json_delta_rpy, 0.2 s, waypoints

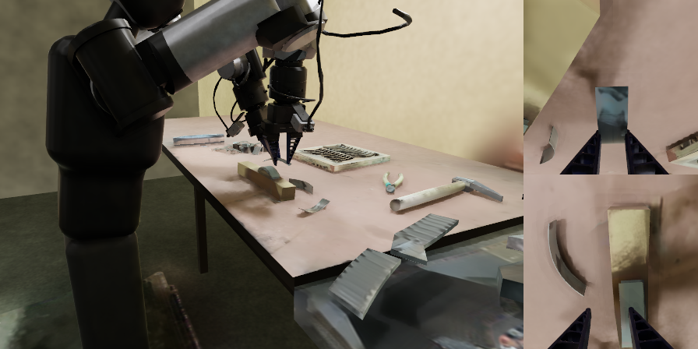R 380 -74 78, 1 1 -100, -99 10 0, 33. L 434 44 55, 22 -29 -93, 80 60 1, 22. Camera -108 -840 328, 47 83 -30, 87 -49 0

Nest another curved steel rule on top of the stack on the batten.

{"right": {"position": {"x": 9.7, "y": -19.2, "z": -4.8}, "rotation": {"roll": -0.4, "pitch": -0.1, "yaw": -1.0}, "grip": 0.33}, "left": {"position": {"x": -9.1, "y": -18.4, "z": 11.0}, "rotation": {"roll": -0.5, "pitch": -0.1, "yaw": -9.0}, "grip": 0.00}}
